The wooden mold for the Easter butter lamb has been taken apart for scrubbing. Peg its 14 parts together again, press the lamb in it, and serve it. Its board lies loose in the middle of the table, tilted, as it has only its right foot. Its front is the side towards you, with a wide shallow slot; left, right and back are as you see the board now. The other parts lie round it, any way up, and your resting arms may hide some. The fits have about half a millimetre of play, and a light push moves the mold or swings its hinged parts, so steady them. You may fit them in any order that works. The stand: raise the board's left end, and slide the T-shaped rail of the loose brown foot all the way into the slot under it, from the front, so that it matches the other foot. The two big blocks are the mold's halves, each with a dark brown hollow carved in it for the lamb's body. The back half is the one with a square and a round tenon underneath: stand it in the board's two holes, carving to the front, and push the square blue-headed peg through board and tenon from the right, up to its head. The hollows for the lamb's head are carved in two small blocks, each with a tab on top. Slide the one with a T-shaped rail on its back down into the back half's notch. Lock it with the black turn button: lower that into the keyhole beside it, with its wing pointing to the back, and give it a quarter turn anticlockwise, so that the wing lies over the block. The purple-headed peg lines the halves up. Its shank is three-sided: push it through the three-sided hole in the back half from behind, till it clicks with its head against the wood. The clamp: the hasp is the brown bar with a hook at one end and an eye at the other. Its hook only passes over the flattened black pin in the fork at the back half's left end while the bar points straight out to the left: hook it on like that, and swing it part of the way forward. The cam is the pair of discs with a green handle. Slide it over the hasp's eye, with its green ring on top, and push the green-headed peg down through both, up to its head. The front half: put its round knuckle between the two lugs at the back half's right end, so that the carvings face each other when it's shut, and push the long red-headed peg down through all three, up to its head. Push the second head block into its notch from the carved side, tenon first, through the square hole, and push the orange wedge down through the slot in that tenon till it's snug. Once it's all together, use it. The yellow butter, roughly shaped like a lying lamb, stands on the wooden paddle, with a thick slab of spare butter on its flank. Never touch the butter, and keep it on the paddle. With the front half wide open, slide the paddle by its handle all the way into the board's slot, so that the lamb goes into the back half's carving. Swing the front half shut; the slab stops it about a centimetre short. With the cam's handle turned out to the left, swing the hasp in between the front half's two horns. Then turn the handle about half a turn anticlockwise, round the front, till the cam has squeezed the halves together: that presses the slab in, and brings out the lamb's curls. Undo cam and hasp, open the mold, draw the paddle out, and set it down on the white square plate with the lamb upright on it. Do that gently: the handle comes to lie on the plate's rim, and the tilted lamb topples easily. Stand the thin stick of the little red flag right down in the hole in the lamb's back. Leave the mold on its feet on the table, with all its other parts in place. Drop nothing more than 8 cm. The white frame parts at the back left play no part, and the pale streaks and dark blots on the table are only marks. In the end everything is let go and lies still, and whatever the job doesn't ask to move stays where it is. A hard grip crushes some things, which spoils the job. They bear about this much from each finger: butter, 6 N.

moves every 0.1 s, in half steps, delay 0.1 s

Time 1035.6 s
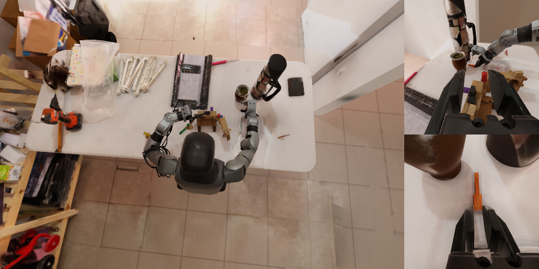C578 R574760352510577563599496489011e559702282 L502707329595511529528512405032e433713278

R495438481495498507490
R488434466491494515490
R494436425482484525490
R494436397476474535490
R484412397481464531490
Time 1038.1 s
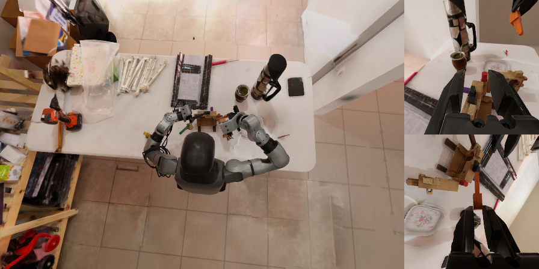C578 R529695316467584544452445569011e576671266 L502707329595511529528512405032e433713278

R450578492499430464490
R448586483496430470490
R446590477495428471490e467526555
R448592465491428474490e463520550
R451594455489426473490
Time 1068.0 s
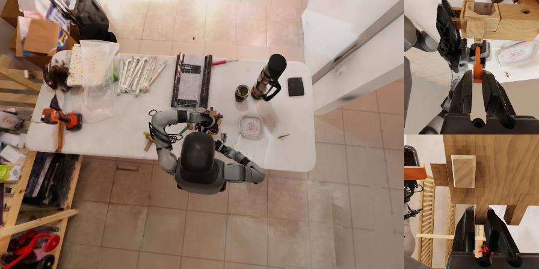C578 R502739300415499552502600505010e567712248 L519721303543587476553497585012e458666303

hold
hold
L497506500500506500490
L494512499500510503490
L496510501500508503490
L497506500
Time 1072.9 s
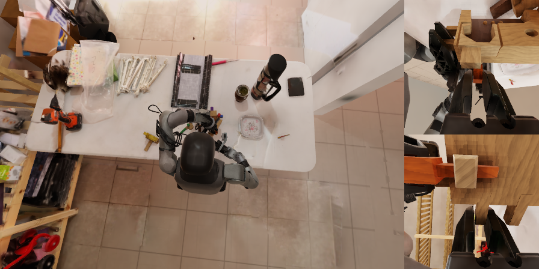C578 R502740300415501553504600505010e561717240 L519732304540588474557498582012e468660301

hold
L500502500500500500514
L500502500500500500513
L499502498500502500510
hold
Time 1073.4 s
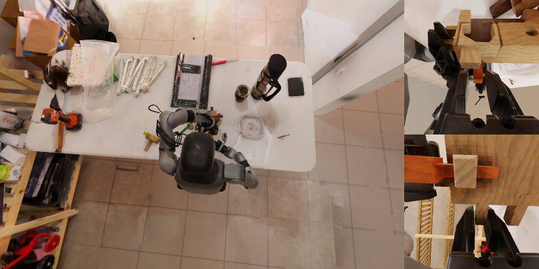C578 R502739300415500552503600505010e560717240 L519732304540588475557497582022e468660301

hold
hold
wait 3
L489482506
L482462512
L479452515
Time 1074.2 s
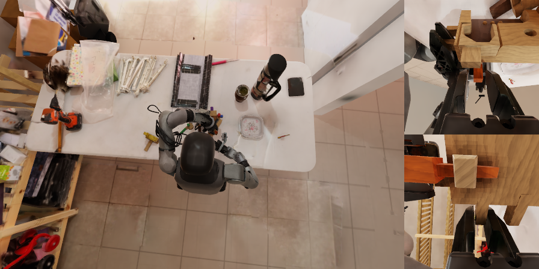C578 R502739300415500552503600505010e560717240 L518730304541588474557497582023e467659301

L480454511
L488472504
L496488501
hold
hold
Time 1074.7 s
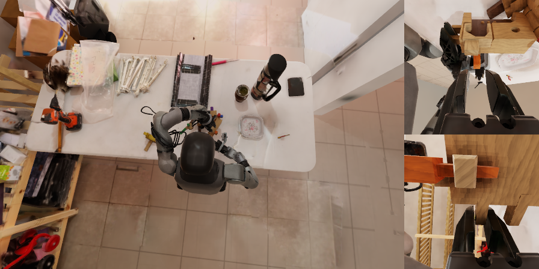C578 R502739300415500552503600505010e560717241 L515723306541588474557497582023e463655299

hold
hold
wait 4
R500500500499500498514 L477470493496496501500
R500500500499500498513 L455440485491492505500
R500500500500500497510 L431418463487490506500
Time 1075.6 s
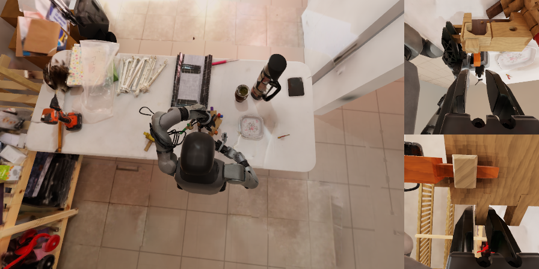C578 R502740300415500553503600505017e560717241 L513719306541588475557497582023e461653297

L422414445481490505500
L425428440483494504500
L435448439483496504500
L462478459488498504500
L482498478491500505500e479510496
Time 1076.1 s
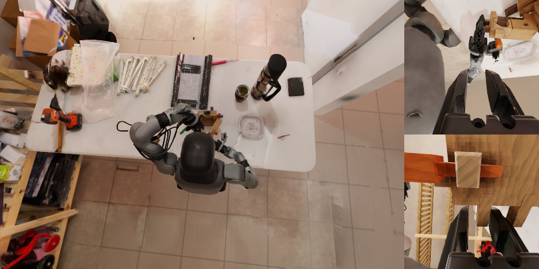C578 R502739300415501552504600505022e561717240 L499701297542586471552503585023e445645284

L494508492493500503500e492512509
L499502496
hold
hold
hold
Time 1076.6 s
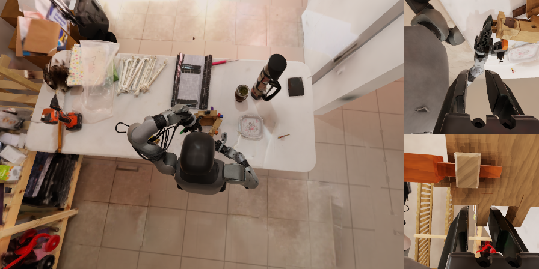C578 R502739300415501552504600505022e561717240 L497701295542585468551507586023e443646284

hold
hold
hold
hold
R520500486
R540500473500500503500
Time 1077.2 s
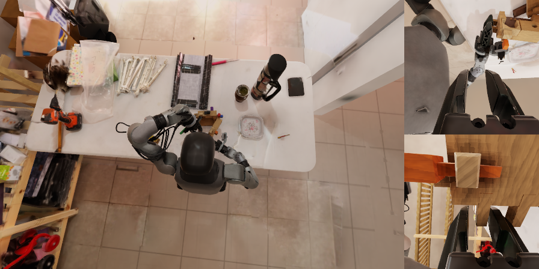C578 R503740300415501553505600505022e561716240 L497701295541585468552507585023e443646284

R553496467506494498500
R554492469511488491500
R554486474522472477522
R552478478532460466522
R544470485541450462512
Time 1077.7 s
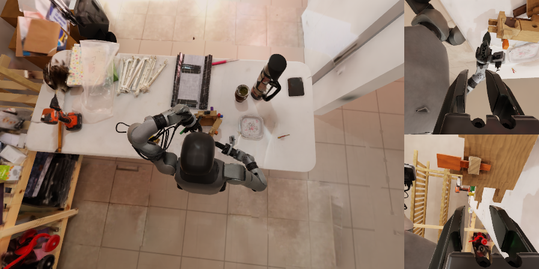C578 R513739293411505546511599511032e568710238 L497701295541585468552507585023e443646284

R538466487544448462500
R531466490545446463500e525462534
R528466493546448465500e520464530
R523466497549448465500
R520468499549446465500
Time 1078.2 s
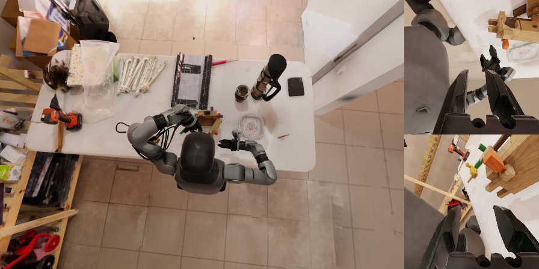C578 R522732289404525509526580554044e576698247 L497701295541585468552507585023e443646284

R515468503552446468500
R515472506553448470500
R512476508553448470500
R511476514553448470500
R511480520554448469500
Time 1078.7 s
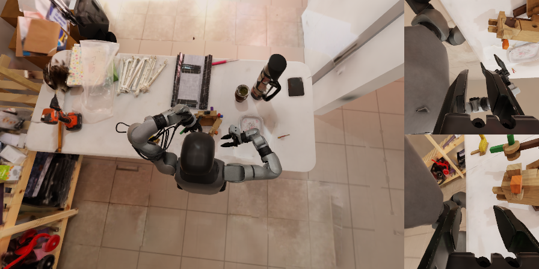C578 R524726289412546486513550585044e578691254 L497701295541585468552507585023e443646284

R510482522554450469500
R511482530556452470500
R512482537554452469500
R509482546556452467500
R509482552556454465500e489470547
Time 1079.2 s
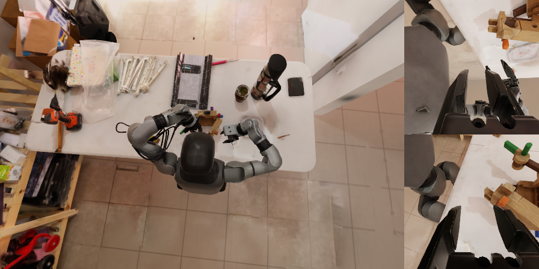C578 R525721294436574479478508597044e577687264 L497701295541585468552507585023e443646284

R508484563556456465500e485468551
R504486572555458463500
R496496583551458461500
R492500594552460456500
R491526587541460449500
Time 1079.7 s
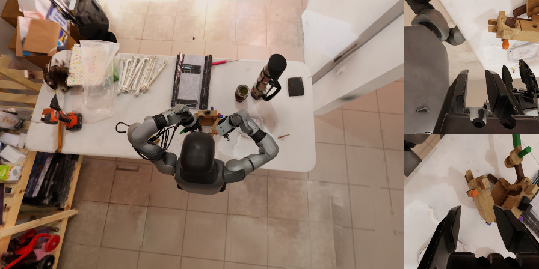C578 R523719308464593496440480578044e572684276 L497701295541585468552507585023e443646284

R495550576527460442500e437486572
R503562552513466446500e444486555
R511560532506474454500
R512536518503488472500
R508508517506498488500
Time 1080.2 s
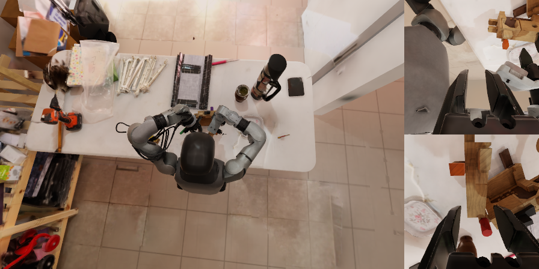C578 R522730318498600503416497553044e560683289 L497701295541585468552507585023e443646284

R505490516506504498500
R503486516506504501500
R500486516506504501500
R500486516506504501500
R499490511
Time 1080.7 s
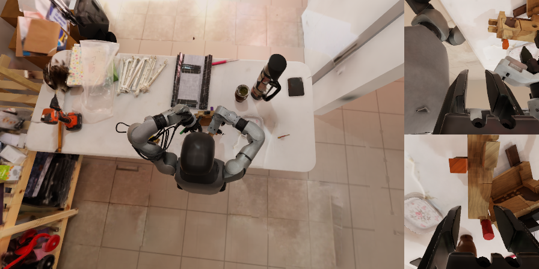C578 R522731319502600504415500553044e559683290 L497701295541585468552507585023e443646284

R499492508
R499494506
R498496504
hold
hold
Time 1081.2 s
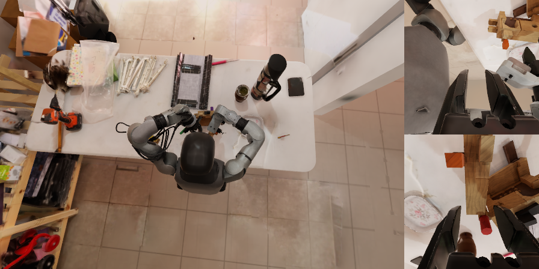C578 R522730320501600505416498554044e559683290 L497701295541585468552507585023e443646284

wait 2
R503520500502498499500
R506538501
R507556499
R506560498e494506502
R504550499e494498505
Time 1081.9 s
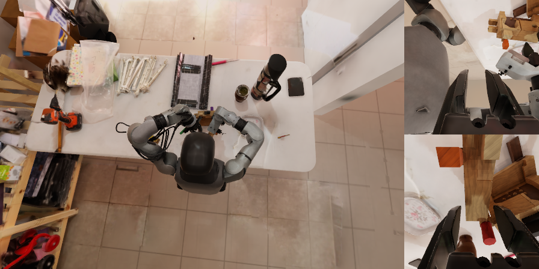C578 R523736321501600506415498553044e559685290 L497701295541585468552507585023e443646284

R506542495
R502530493
R501518494
R503512495
R503510495e498490501
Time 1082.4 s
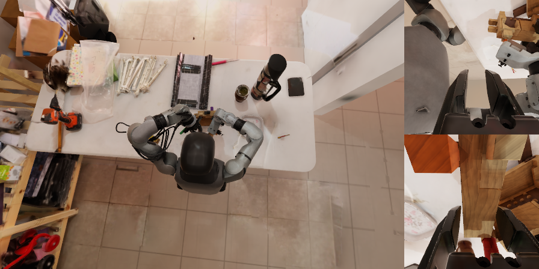C578 R523742321502600507415498553044e558685291 L497701295541585468552507585023e443646284

R503508495497498500473e497490503
R505508493496500498473
R501506492496500501485
R501506494497500500486
R501506494497500500486
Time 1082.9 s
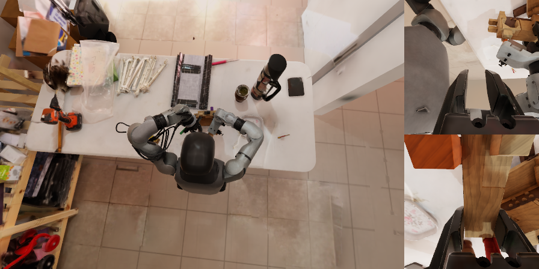C578 R523742321503600507415499552032e558684291 L497701295541585468552507585023e443646284

R501506494
R501506494
R501506494
R501506494
R501506494
R501506494
R501506494
R501506494
R505504496497486500490
R507504497497474500490
R513504497499456498490
R517504499500446497490
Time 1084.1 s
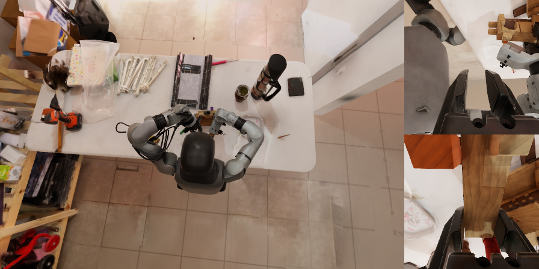C578 R524742321501600506411498545032e558683291 L497701295541585468552507585023e443646284

R517504499499440498490
R517504502499438498490
R518504503499438498490
R517504505499438498490
R514504504499450498490
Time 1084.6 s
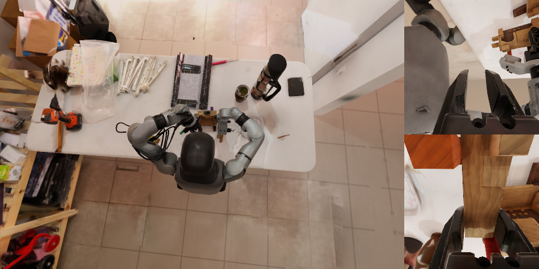C578 R528742322499600507400499502032e558681291 L497701295541585468552507585023e443646284

R510504502499460498490
R506504501499478498490
R502504499499490498490
R500504497
R500504497
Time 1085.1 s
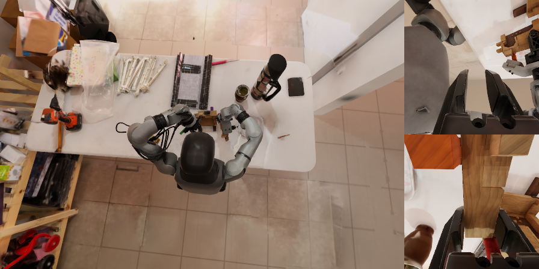C578 R530742323498600506402499482032e556680293 L497701295541585468552507585023e443646284

R500504497
R500504497
R500504497
R502504499
R502504499499498498514
R500504497499498498513
R502502499500498497509
R503498503
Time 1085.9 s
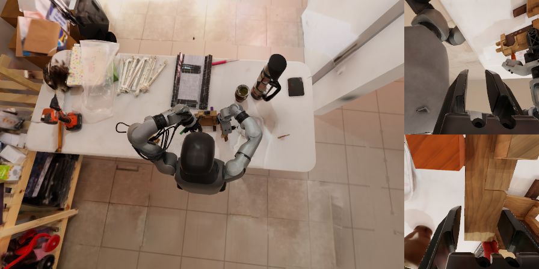C578 R529743323498600505402499481043e555680293 L497701295541585468552507585023e443646284

R503498503
hold
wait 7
R500478500 L479524484484488500510
R500456497 L458546467468476498510
R497446493 L440570474462454497506
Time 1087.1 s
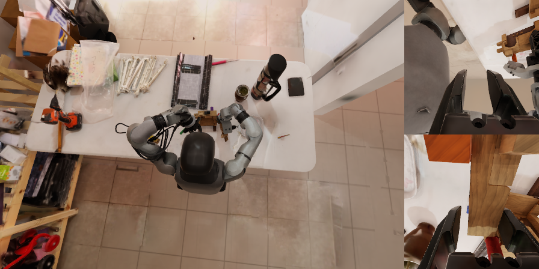C578 R530742324500600507402501481044e555679293 L497702295542584467551508586027e442647284

R494452489 L437578489465440498500e425572484
R494472489 L431582507472430507500e426576472
R495490491 L425584519479428515500
R497500493 L415580522489430524500
R496500495 L401584518487430531500
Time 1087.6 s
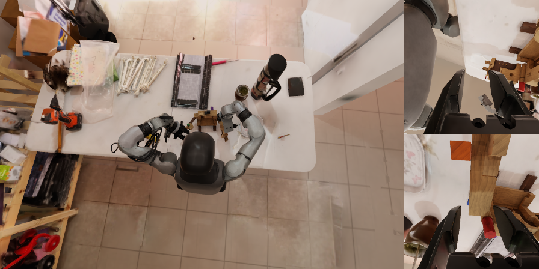C578 R530733323500600507402501481044e556674292 L481719295561575475500531595033e425663277

R497500497 L384586504486434540500
L374584494484438544500
L365576483487442547500
L359570472485446551500
L358544484496456552500
